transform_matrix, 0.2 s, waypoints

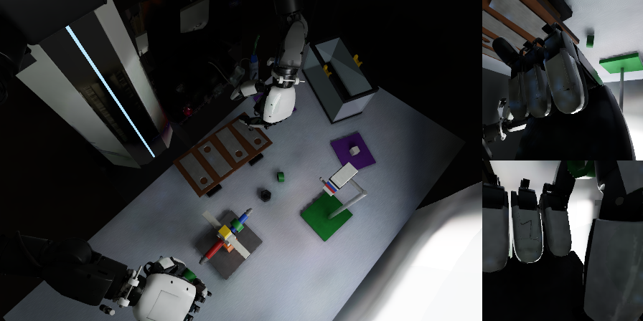R 466 -129 172, -14 74 -65, -99 -16 2, 27, tips 39 94 67, 40 43 72, 23 74 8, 39 72 -5, 53 72 -17. L 219 224 151, -50 -79 -35, 75 -20 -64, 43, tips 29 -106 73, 31 -38 76, 19 -74 9, 32 -73 -5, 47 -73 -20. Camera 541 -50 857, -27 23 -93, 65 76 0
right matrix: 0.089 -0.986 -0.137 0.466 -0.647 -0.162 0.745 -0.129 -0.757 0.022 -0.653 0.172; gripper: 0.027; thumb: 0.039 0.094 0.067; index: 0.040 0.043 0.072; middle: 0.023 0.074 0.008; ring: 0.039 0.072 -0.005; little: 0.053 0.072 -0.017
left matrix: -0.434 0.746 -0.505 0.219 0.580 -0.197 -0.791 0.224 -0.689 -0.636 -0.347 0.151; gripper: 0.043; thumb: 0.029 -0.106 0.073; index: 0.031 -0.038 0.076; middle: 0.019 -0.074 0.009; ring: 0.032 -0.073 -0.005; little: 0.047 -0.073 -0.020

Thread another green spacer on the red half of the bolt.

right matrix: 0.100 -0.985 -0.143 0.466 -0.643 -0.174 0.746 -0.119 -0.759 0.017 -0.651 0.173; gripper: 0.000; index: 0.040 0.042 0.072
left matrix: -0.434 0.746 -0.505 0.219 0.580 -0.198 -0.790 0.224 -0.690 -0.636 -0.347 0.151; gripper: 0.048; thumb: 0.030 -0.105 0.073; index: 0.031 -0.039 0.076
